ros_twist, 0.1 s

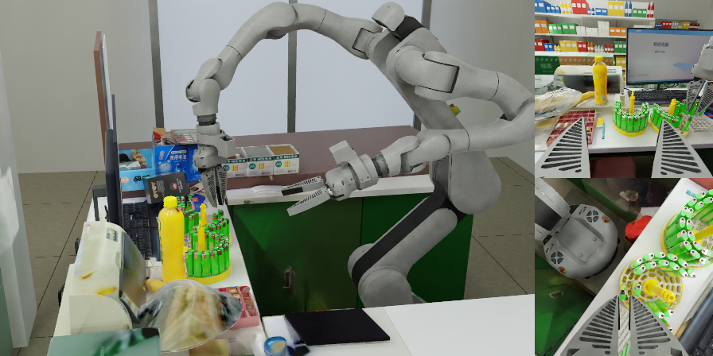R 517 -8 112, -9 11 -99, 78 63 0, 16. L 340 249 210, 93 -2 -36, -2 -100 1, 118. Camera 567 1780 839, -10 -93 -34, -99 11 0

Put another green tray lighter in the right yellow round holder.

right_twist: {linear: {x: 0.082, y: -0.094, z: 0.021}, angular: {x: 0.09, y: -0.17, z: -0.67}}
right_gripper: {position: 0.018}
left_twist: {linear: {x: 0.000, y: 0.000, z: 0.000}, angular: {x: 0.00, y: 0.00, z: 0.00}}
left_gripper: {position: 0.118}
